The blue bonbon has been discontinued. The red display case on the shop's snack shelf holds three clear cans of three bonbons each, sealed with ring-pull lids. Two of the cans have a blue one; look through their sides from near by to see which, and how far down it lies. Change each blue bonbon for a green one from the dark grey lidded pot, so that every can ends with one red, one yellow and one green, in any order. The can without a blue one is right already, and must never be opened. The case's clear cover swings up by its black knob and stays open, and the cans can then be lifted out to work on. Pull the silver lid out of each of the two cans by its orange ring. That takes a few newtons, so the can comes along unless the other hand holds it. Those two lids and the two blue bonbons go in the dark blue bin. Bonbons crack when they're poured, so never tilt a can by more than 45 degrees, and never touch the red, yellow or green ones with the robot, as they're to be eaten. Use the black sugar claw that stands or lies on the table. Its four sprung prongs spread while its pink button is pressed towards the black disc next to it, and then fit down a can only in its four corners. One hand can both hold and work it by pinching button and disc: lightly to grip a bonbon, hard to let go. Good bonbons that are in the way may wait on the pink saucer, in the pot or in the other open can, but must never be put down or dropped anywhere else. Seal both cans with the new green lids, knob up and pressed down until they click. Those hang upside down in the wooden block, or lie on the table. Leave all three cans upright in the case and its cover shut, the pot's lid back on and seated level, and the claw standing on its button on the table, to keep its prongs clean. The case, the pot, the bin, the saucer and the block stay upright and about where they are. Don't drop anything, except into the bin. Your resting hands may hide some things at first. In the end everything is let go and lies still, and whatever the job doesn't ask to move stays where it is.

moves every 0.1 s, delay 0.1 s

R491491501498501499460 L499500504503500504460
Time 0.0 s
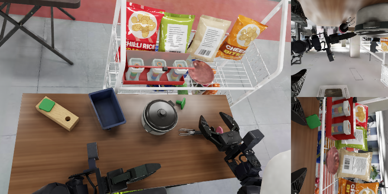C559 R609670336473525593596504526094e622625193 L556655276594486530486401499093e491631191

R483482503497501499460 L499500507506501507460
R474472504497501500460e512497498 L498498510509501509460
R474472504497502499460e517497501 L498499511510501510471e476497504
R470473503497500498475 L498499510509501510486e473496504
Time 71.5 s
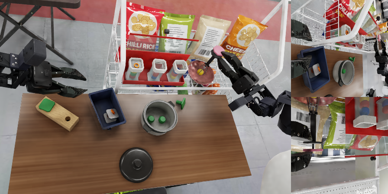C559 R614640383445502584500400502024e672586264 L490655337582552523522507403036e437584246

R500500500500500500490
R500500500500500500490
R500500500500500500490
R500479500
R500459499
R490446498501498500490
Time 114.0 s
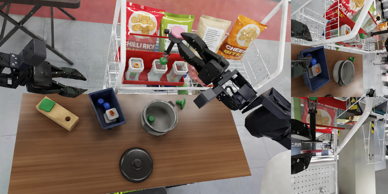C559 R557613369435502576499400502030e664601261 L490655337582552523522507403036e437584246

hold
hold
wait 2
R500509500
R500518500
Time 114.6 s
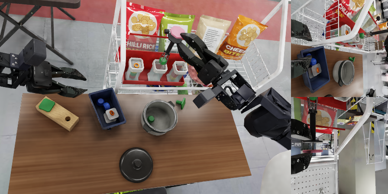C559 R557614369435501576500400501030e663602261 L490655337582552523522507403036e437584246

R500531499
R501537499
R501528499
R501524499499500500500
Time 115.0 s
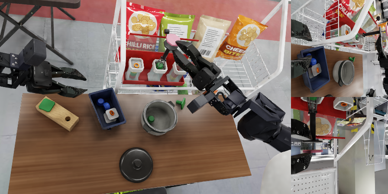C559 R557624369434501576500400501030e661605261 L490655337582552523522507403036e437584246

R500521499
R501525499
R501519499
R501515500
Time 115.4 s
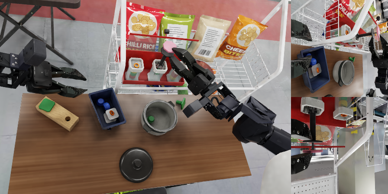C559 R557632369434501575500400501030e659607260 L490655337582552523522507403036e437584246

R500513499
R500512499
R500510499
R501509499500500501500
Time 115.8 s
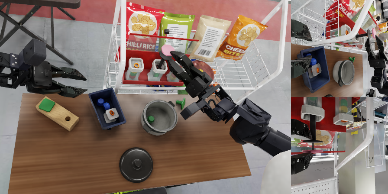C559 R557636369434501575500400501030e658608260 L490655337582552523522507403036e437584246

R501509499
R500511499
R500507499
R500503500
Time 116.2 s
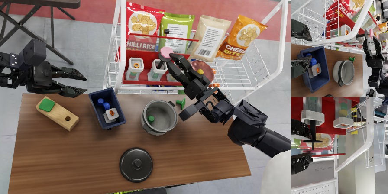C559 R557639369434500575501400501030e657609260 L490655337582552523522507403036e437584246

hold
hold
hold
R500500499500500500490
R500501499
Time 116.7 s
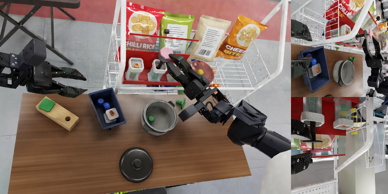C559 R557640369434500575501400501029e657609260 L490655337582552523522507403036e437584246

R500500500500500500484
R501500500500500500486
R500501500500500500489
R500501500500500500490
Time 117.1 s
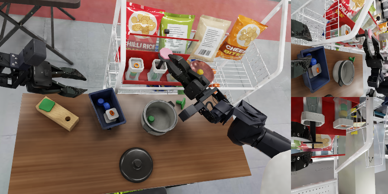C559 R557640369434500575501400501023e657609260 L490655337582552523522507403036e437584246

R500500500500500500490
R500500499500500500490
R500488499
R500475500
R501458501
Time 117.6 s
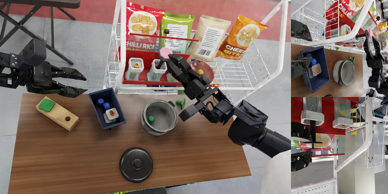C559 R557639368434501575501400501023e657609260 L490655337582552523522507403036e437584246

R502448501
R501441501
R500440500
R512456502501499500490
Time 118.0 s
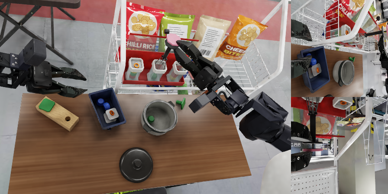C559 R557621368434501575500400502023e662604260 L490655337582552523522507403036e437584246

R524473504501498500490
R535491507501498499490e518482491
R535497506501498500490e515485490
R526503506
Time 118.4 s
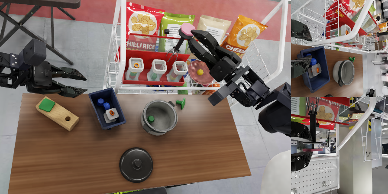C559 R566608369431500573501400500023e669595259 L490655337582552523522507403036e437584246

R521502505499500499490
R519501503499498500490
R522500505
R518501504
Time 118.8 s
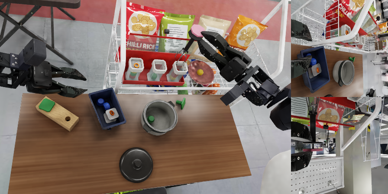C559 R573609370430500571501400501023e672592257 L490655337582552523522507403036e437584246

R511500502
R506505501
R504507501
R503509501
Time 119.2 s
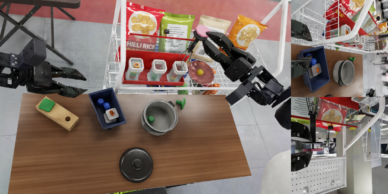C559 R578609371430500572501400501023e674590257 L490655337582552523522507403036e437584246

R502509500
R502509499500499500490
R503509500
R503506501
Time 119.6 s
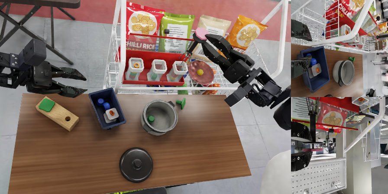C559 R579612371430500571501400501023e673590257 L490655337582552523522507403036e437584246

R501502500
hold
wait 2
R499500497500504500490
R498499494499508500490
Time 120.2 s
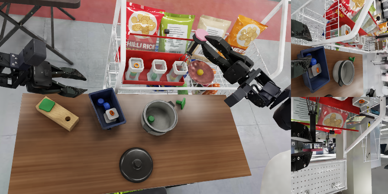C559 R580613372431500572501400501023e673591256 L490655337582552523522507403036e437584246

R497508493499504500490
R498516496
R501524500
R500525500
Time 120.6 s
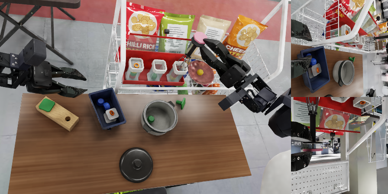C559 R579617370434500575501400501023e673592255 L490655337582552523522507403036e437584246

R501522500
R501516500
R501513500
R500512500
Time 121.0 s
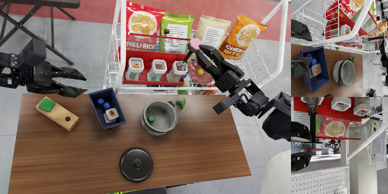C559 R579624370434500575501400501023e671596255 L490655337582552523522507403036e437584246

R500511500
R500509500
R500508500
R500509500
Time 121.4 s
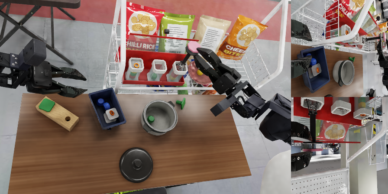C559 R579628370434500575501400501023e670597255 L490655337582552523522507403036e437584246

R500507500
R500504500
hold
hold
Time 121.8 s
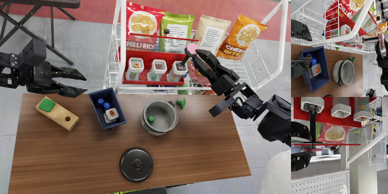C559 R579630370434501575501400501023e669598255 L490655337582552523522507403036e437584246

hold
R500501500500500500514
hold
hold
R500500500500500500494
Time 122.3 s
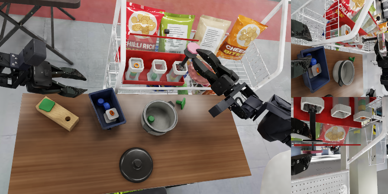C559 R579630370434500575501400501034e669598255 L490655337582552523522507403036e437584246

R500500500500500500490
R500500500500500500491
R500500500500500499495
hold
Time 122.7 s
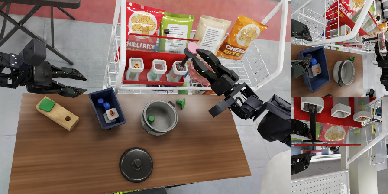C559 R579630370434500575501400501030e669598255 L490655337582552523522507403036e437584246

hold
hold
R501487500
R501474500
R501455501
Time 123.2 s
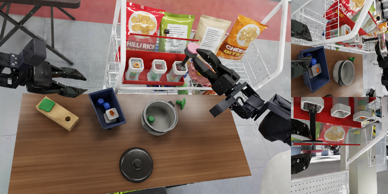C559 R579627370434502575500400502030e670596255 L490655337582552523522507403036e437584246

R500445500
R487455499
R475472498501501501500
R466490496
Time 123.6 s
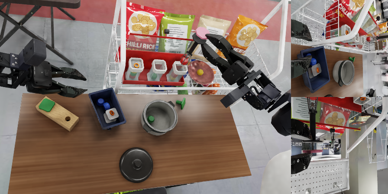C559 R577611370435502576499400501030e673591255 L490655337582552523522507403036e437584246

R465495495
R477498497
R481498498e488515502
R483498500500501500500e487516502
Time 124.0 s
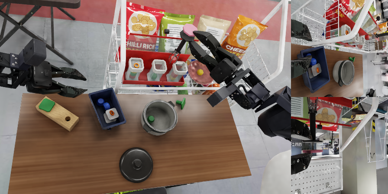C559 R566609369435501576500400502030e669597258 L490655337582552523522507403036e437584246

R482499498
R486499498
R490499498
R495502500
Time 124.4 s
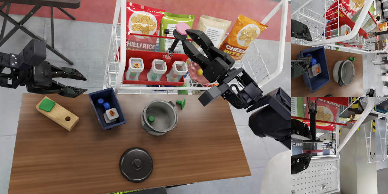C559 R559609369436501577500400502030e664602259 L490655337582552523522507403036e437584246

R497506500
R498508500
R498508500
R498508500
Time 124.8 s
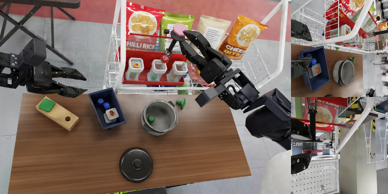C559 R558611369436501577500400502030e663603259 L490655337582552523522507403036e437584246

R497508499
R498505499
R499503499
hold
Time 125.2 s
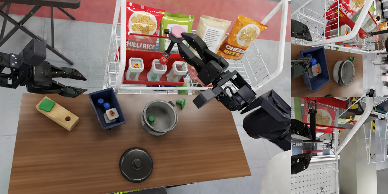C559 R558613368436501577500400502030e663604259 L490655337582552523522507403036e437584246

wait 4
R500507500
R500515500
R499526500
R499530500
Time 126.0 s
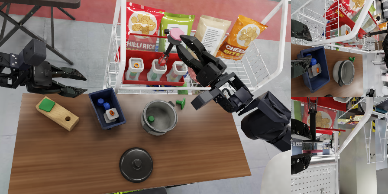C559 R558617368436500577501400501030e662605259 L490655337582552523522507403036e437584246

R500521499
R500518499
R500516500501500500500
R500519500
